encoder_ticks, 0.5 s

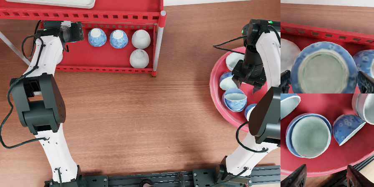R joints -13 112 95 -90 14 29, 289 -351 151, -32 -19 -93, -56 -75 35, 45. L joints 3 129 103 -25 3 0, 585 277 105, 63 -2 -78, 3 -100 4, 72. Camera 33 38 899, 33 -2 -95, -6 -100 0
1900,3317,3131,1027,2208,2372,45,2086,3512,3219,1766,2082,2050,72

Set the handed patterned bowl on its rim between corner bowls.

1900,3327,3151,1024,2225,2363,46,2084,3519,3226,1756,2077,2056,31
